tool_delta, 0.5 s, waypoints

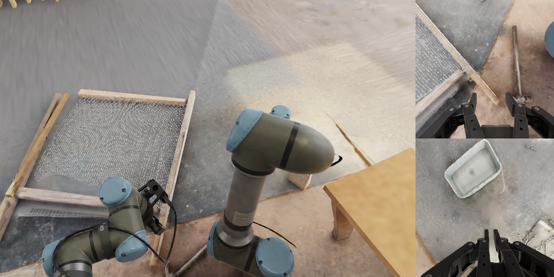R 281 1078 774, 0 100 0, 13 0 99, 14. L -175 915 410, 19 96 18, 67 0 -74, 60. Camera 1107, 0 76 65, 100 0 0

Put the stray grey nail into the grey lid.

R508499516500500502501 L500500500500500500501
